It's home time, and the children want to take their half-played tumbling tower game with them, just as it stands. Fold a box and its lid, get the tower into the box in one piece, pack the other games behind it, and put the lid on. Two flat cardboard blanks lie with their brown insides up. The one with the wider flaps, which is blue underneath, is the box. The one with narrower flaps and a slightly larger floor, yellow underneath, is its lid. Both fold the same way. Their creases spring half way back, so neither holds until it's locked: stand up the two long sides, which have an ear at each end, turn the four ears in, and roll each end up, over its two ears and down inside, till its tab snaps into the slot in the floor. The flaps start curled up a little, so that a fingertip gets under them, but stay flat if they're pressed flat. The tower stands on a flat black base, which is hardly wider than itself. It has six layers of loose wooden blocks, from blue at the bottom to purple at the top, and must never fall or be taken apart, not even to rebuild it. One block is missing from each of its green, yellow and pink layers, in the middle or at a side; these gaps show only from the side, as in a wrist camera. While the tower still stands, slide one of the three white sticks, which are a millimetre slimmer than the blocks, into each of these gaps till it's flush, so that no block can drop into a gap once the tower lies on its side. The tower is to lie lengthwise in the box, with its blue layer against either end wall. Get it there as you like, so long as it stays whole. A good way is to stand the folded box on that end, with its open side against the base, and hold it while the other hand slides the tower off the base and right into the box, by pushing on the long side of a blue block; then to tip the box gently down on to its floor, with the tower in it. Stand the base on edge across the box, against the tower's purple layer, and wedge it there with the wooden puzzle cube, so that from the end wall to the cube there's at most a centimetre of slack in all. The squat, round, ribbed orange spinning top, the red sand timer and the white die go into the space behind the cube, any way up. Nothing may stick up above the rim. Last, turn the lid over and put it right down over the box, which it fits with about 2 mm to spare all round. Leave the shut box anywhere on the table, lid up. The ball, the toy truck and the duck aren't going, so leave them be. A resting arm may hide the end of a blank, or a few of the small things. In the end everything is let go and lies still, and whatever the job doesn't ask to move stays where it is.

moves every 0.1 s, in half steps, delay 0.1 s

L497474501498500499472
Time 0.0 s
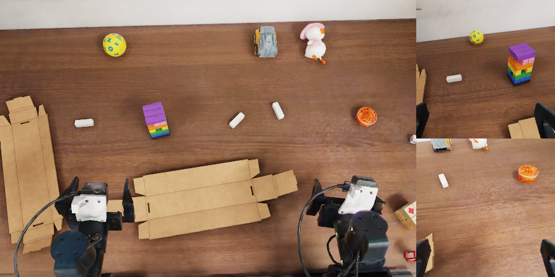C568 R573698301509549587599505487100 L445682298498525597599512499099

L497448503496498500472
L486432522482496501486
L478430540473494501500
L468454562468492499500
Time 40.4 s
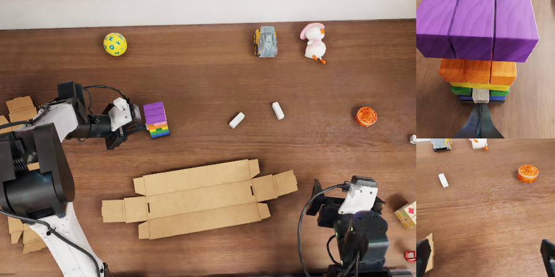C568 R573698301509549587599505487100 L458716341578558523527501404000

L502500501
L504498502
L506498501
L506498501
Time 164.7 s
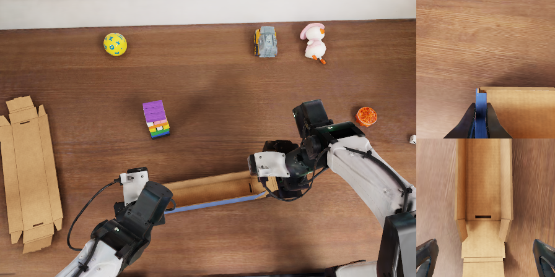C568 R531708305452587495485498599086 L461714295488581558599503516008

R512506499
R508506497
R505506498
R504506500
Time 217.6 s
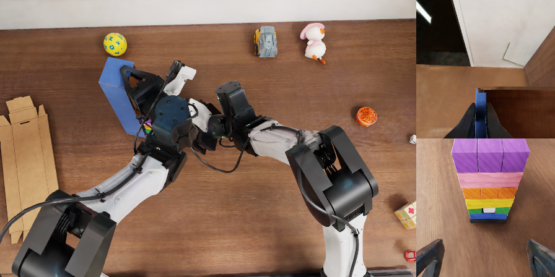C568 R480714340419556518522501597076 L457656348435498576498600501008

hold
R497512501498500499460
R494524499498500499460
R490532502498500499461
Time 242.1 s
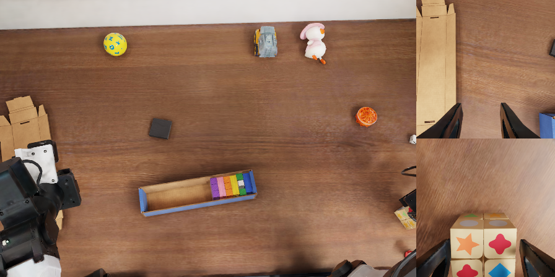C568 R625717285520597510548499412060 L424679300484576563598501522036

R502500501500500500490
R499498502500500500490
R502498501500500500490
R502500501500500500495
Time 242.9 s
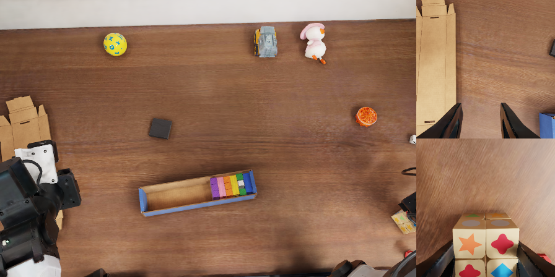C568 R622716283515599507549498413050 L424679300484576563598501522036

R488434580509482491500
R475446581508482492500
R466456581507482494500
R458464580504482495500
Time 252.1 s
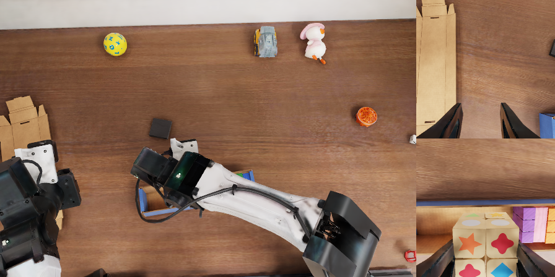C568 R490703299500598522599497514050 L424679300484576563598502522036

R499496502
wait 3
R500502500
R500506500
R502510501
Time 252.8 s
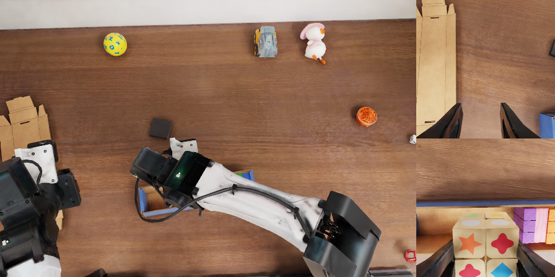C568 R489703299499597523599497514050 L424679300484576563598502522036

R503514499
R508518497
R511522496
R513530495495500496500
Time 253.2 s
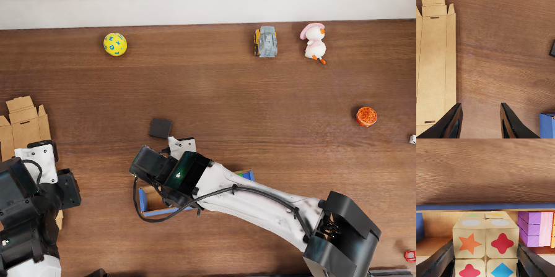C568 R488702300497597524599500514050 L424679300484576563598502522036

R516536494496500494500
R519538491495500491500
R520540489493500490500
R519544491495500491500
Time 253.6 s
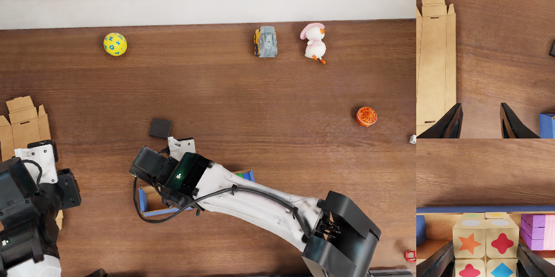C568 R487703300496597525599501514050 L424679300484576563598502522036

R519546491493500490500
R522548490493500490500
R522552490493498490500
R524556486491498490500
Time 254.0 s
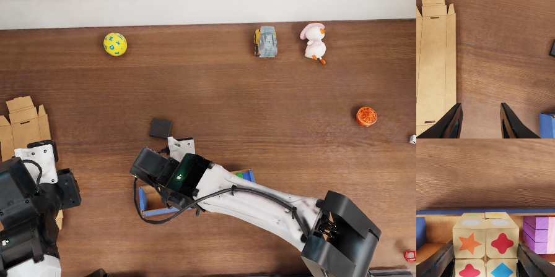C568 R486704301495596527599502514050 L424679300484576563598502522036

R500500500500500500500
R500500500500500500500
hold
R502504496
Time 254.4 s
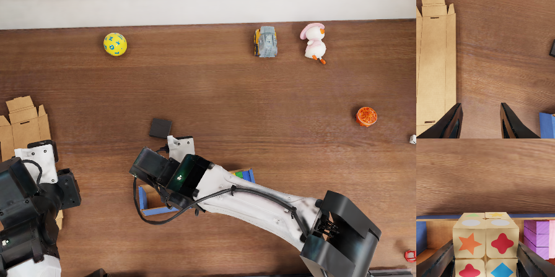C568 R486704302494595529599502513050 L424679300484576563598502522036

R506502492495498498500
R510500487492498494500
R510500487494498495500
R508498488491498496500
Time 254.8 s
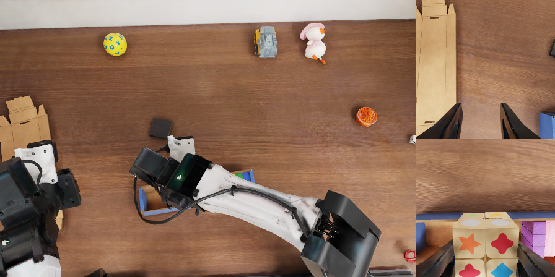C568 R487704302496596528599501513050 L424679300484576563598502522036

R511498485489498495500
R508498486490498498500
R508500486490498498500
R511498485488498497500
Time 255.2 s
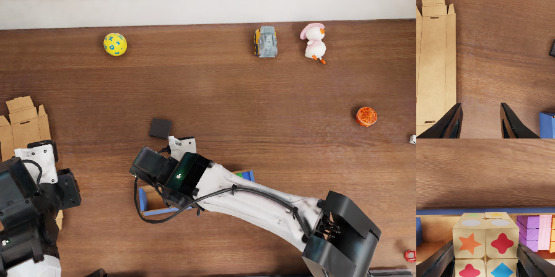C568 R488703301498596526599498513050 L424679300484576563598502522036

R508496486488498497500
R504498491491498500500
R501500494493498501500
R503502493494498499500
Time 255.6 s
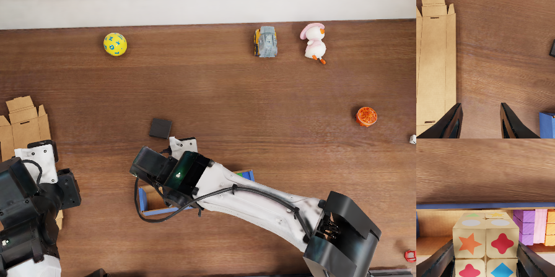C568 R489702300499597524599497514050 L424679300484576563598502522036

R505502494494498499500
R502502495494498499500
R502502496
hold
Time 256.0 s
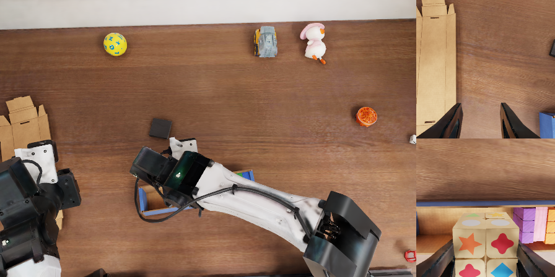C568 R489702299499597523599497514050 L424679300484576563598502522036

hold
hold
hold
R501496503
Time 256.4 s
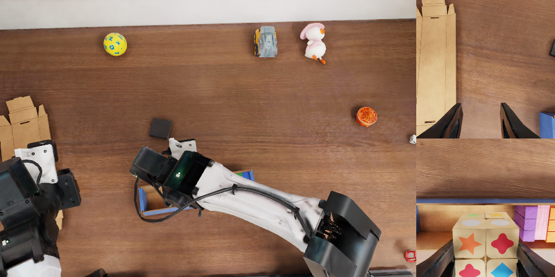C568 R489702298499598521599498515050 L424679300484576563598502522036

R501488503
R500484504
R500484504
R500490504
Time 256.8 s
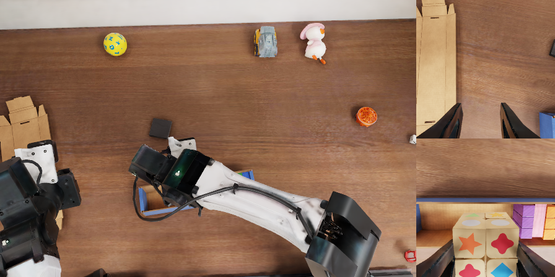C568 R489700298499598521599497515050 L424679300484576563598502522036

R501494503
R503498503
R503498503
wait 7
R499504502
R501510503502500501500
R501516503
R504522502
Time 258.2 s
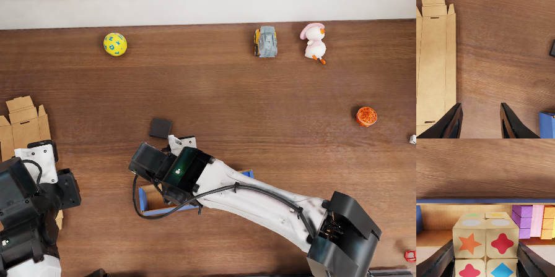C568 R489700299499598521599498515050 L424679300484576563598502522036

R510524498
R513524495
R513520495
R511518494
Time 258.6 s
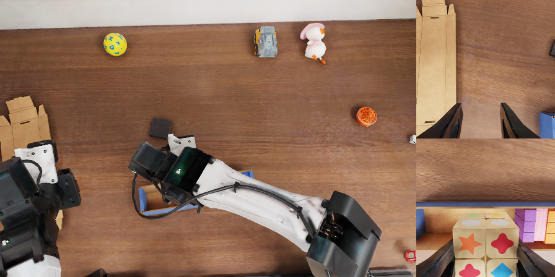C568 R488700300498597522599499515050 L424679300484576563598502522036

R511518494
R511518496
R509514495
R505510498
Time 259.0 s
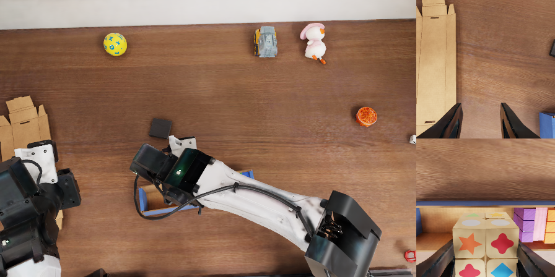C568 R489702299499598521599498515050 L424679300484576563598502522036

R503506499
hold
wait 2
R500504500
R499508502
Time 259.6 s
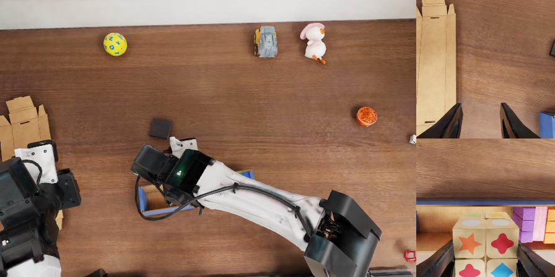C568 R490702299499598521599497515050 L424679300484576563598502522036

R499512502
R500514500
R501516498
R500518500
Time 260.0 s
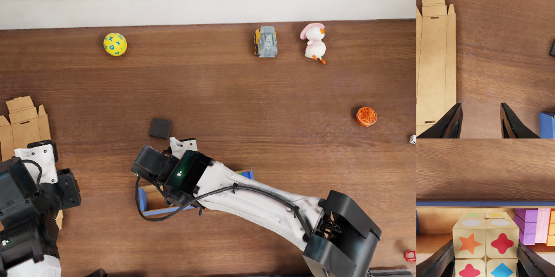C568 R489703299499598522599498515050 L424679300484576563598502522036

R500520500
R501524498
R503524499
R503526499
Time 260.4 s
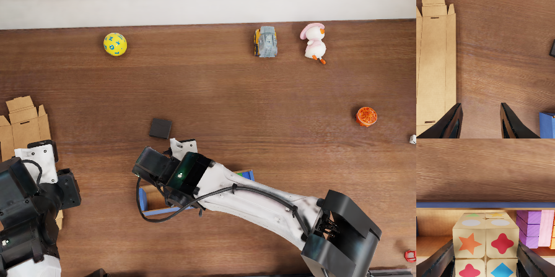C568 R489705299498597522599499515050 L424679300484576563598502522036

R503528499
R503528499
R503530499
R503530499
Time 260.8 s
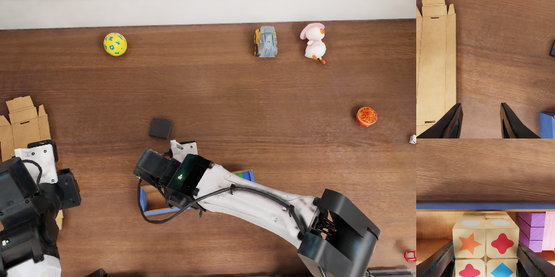C568 R489708299498597522599499515050 L424679300484576563598502522036

R503528499
R503528499
R503528499
R504528500
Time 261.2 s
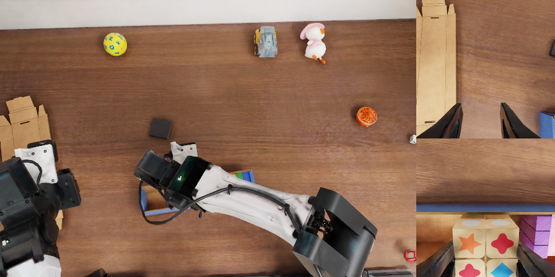C568 R489710299497597522599499515050 L424679300484576563598502522036

R504528500
R504530500
R504528500
R505530498
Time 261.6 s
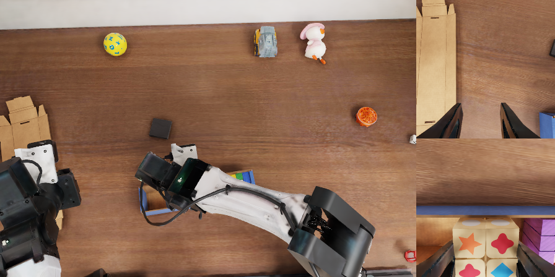C568 R489713299497597522599499515050 L424679300484576563598502522036

R504530500
R504528500
R504522500
R504516500
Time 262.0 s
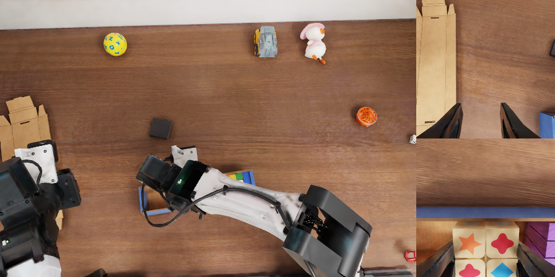C568 R489715299498597522599499515050 L424679300484576563598502522036

R503514499
R504514500
R504512500
R504510500
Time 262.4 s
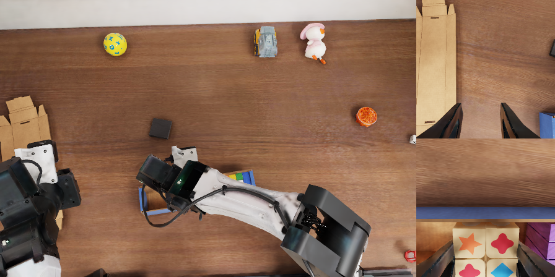C568 R489716299498598522599498515050 L424679300484576563598502522036

R502506501
hold
hold
hold
R499500502500500500518
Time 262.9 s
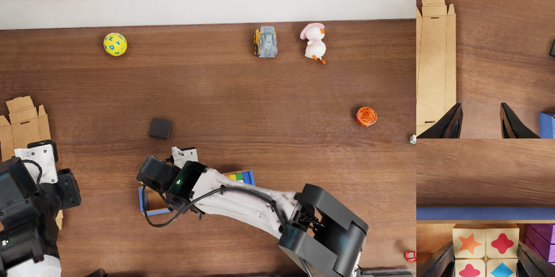C568 R489717299499598522599497515050 L424679300484576563598502522036

R499500502500500500518
R500500500500500500511
hold
hold
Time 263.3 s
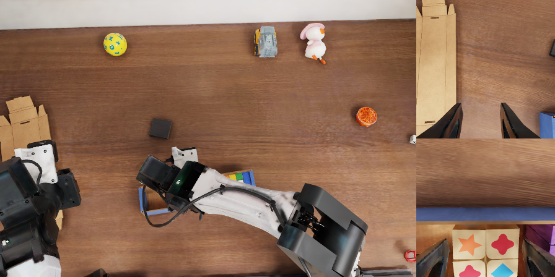C568 R489717299500598522599497515067 L424679300484576563598502522036

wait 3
R500488500
R500476500
R499458502
R494438504
R483440510504500511500
R480448511506500511500
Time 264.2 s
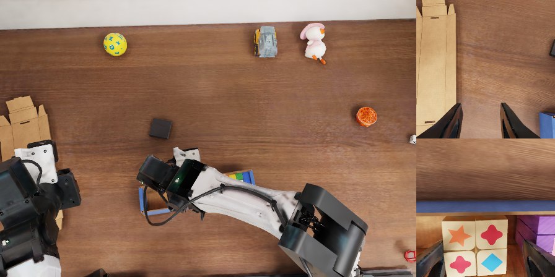C568 R492716298504598519599493515068 L424679300484576563598502522036

R483458508506500511500
R486462507504500511500
R486462507504500511500
R486462507504500511500
